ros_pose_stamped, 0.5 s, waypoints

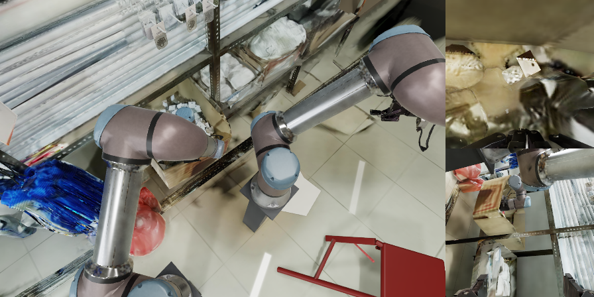R -82 -737 396, 88 43 -22, 25 -3 97, 87. L 440 -228 20, 1 0 -100, 7 100 0, 0. Camera -88 97 1160, 33 -34 -88, -72 -69 0
right_pose: {position: {x: -0.0820, y: -0.7371, z: 0.3959}, orientation: {x: 0.458, y: 0.632, z: 0.552, w: 0.294}}
right_gripper: {position: 0.0873}
left_pose: {position: {x: 0.4395, y: -0.2282, z: 0.0202}, orientation: {x: 0.034, y: 0.999, z: 0.001, w: 0.006}}
left_gripper: {position: 0.0000}

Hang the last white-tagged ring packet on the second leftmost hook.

right_pose: {position: {x: -0.0822, y: -0.7371, z: 0.3959}, orientation: {x: 0.458, y: 0.633, z: 0.551, w: 0.294}}
right_gripper: {position: 0.0876}
left_pose: {position: {x: 0.4366, y: -0.2459, z: 0.0197}, orientation: {x: 0.034, y: 0.999, z: 0.001, w: 0.002}}
left_gripper: {position: 0.0003}
